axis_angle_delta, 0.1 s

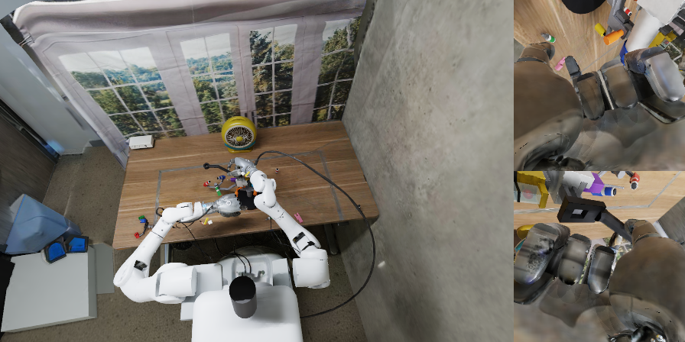R 575 72 259, 7 65 -76, -98 20 9, 11, tips -32 -156 234, -33 -175 235, -11 -149 138, 8 -150 135, 27 -154 126. L 392 15 162, 27 -34 -90, 42 -80 43, 18, tips -51 153 231, -49 178 231, -27 152 133, -6 155 129, 17 164 122. Camera -182 -35 1406, 55 -3 -84, -7 -100 -1

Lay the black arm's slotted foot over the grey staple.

right position: 0.1 -0.2 -0.3; rotation: 0.50 0.85 -0.17 0.3; gripper: 0.0; thumb: 0.0 0.0 0.0; index: 0.0 0.0 0.0; ring: 0.0 0.0 0.0
left position: 0.0 0.0 0.0; rotation: -0.27 -0.32 0.91 0.1; gripper: 2.0; thumb: 0.0 0.0 0.0; index: 0.0 0.0 0.0; ring: 0.0 0.0 0.0
